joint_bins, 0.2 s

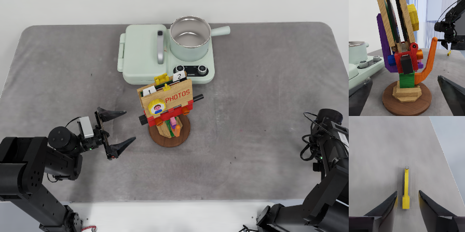R joints -31 86 50 -43 29 73, 187 -515 55, -17 -53 -83, -96 27 2, 29. L joints -1 103 18 91 69 -4, 294 131 137, 36 -93 4, -93 -36 2, 90. Camera -12 -12 873, 42 -1 -91, -1 -100 0

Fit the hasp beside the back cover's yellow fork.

131 127 125 132 135 129 79 128 128 128 128 128 128 254
